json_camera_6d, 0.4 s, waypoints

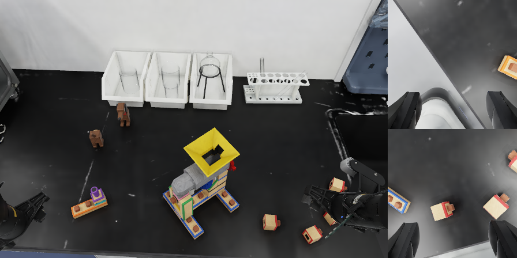R 287 175 624, -16 24 96, 88 48 3, 56. L -383 228 633, -18 45 87, 61 -65 46, 54. Camera 766, 0 -65 -76
{"right": {"position": [0.287, 0.175, 0.624], "rotation": [0.453, -0.846, 0.282, 0.878, 0.479, 0.027], "gripper": 0.056}, "left": {"position": [-0.383, 0.228, 0.633], "rotation": [-0.776, -0.610, 0.159, 0.605, -0.651, 0.458], "gripper": 0.054}}

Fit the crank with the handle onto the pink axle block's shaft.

{"right": {"position": [0.287, 0.175, 0.624], "rotation": [0.452, -0.846, 0.282, 0.877, 0.479, 0.029], "gripper": 0.056}, "left": {"position": [-0.371, 0.256, 0.657], "rotation": [-0.965, -0.140, 0.222, 0.234, -0.842, 0.486], "gripper": 0.061}}
